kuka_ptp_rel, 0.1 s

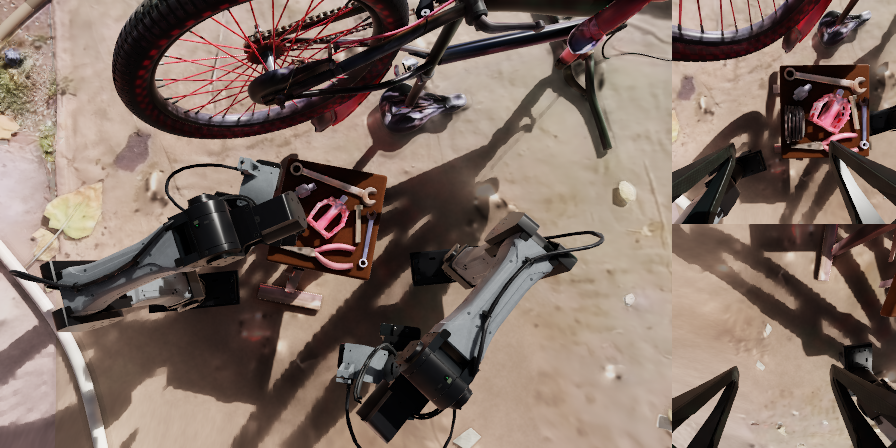R joints 131 86 94 -88 0 54, -181 -100 348, -13 14 -98, 96 -21 -16, 97. L joints -75 78 93 -92 -20 -56, 118 91 380, 38 -12 -92, -28 -96 1, 98. Camera -46 -21 1158, 16 -2 -99, -10 -100 0

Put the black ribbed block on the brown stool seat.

R: GRIP(98.2)
L: PTP_REL {A1 -0.05, A2 -0.01, A3 -0.04, A4 0.01, A5 0.00, A6 -0.05}
L: GRIP(97.9)
